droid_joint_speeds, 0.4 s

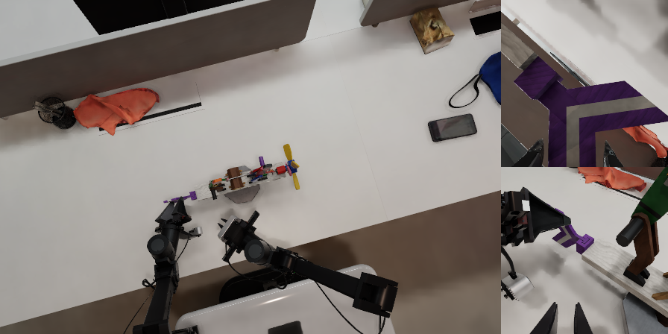R joints 56 102 60 17 15 6, 322 100 145, 69 58 -43, 65 -76 0, 14. L joints -4 94 33 39 15 142, 426 232 93, 87 -32 -38, -1 75 -66, 43. Camera 277 27 1353, 16 -4 -99, -26 -97 0

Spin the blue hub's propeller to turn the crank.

[0.00, 0.00, 0.00, 0.00, 0.00, 0.00, 0.83, 0.03, -0.18, -0.12, -0.06, 0.03, 0.01, 0.50]
